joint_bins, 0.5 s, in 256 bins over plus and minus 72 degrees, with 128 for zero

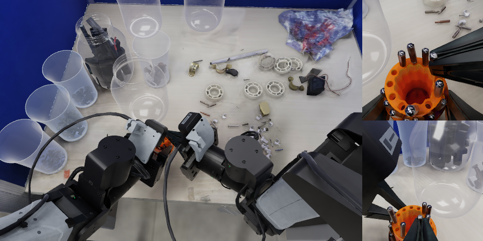R joints 41 105 13 80 -16 -3, 250 47 81, 53 82 -21, 84 -55 -1, 3. L joints -34 67 6 26 -4 -3, 245 78 42, 72 -40 -57, -49 -87 0, 53. Camera 51 4 564, 44 4 -90, 5 -100 -2

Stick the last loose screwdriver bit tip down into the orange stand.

128 128 128 128 128 128 47 128 128 128 128 128 128 110
